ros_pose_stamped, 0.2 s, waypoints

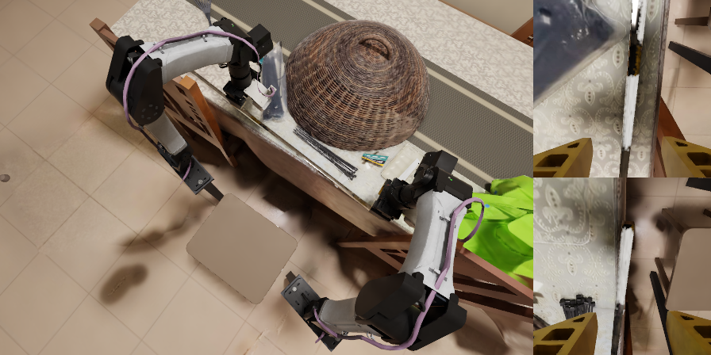R 342 -199 108, -3 12 -99, -97 -25 0, 44. L 284 310 99, 2 -2 -100, -98 -22 -1, 45. Camera 35 -62 809, 17 18 -97, 74 -68 0
right_pose: {position: {x: 0.3422, y: -0.1991, z: 0.1082}, orientation: {x: -0.790, y: 0.610, z: 0.049, w: 0.037}}
right_gripper: {position: 0.0442}
left_pose: {position: {x: 0.2838, y: 0.3104, z: 0.0992}, orientation: {x: 0.780, y: -0.626, z: 0.014, w: 0.003}}
left_gripper: {position: 0.0448}

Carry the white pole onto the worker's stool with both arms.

right_pose: {position: {x: 0.3423, y: -0.1861, z: 0.0901}, orientation: {x: -0.760, y: 0.644, z: 0.069, w: 0.047}}
left_pose: {position: {x: 0.2811, y: 0.3105, z: 0.0838}, orientation: {x: 0.756, y: -0.654, z: -0.004, w: 0.001}}
left_gripper: {position: 0.0444}
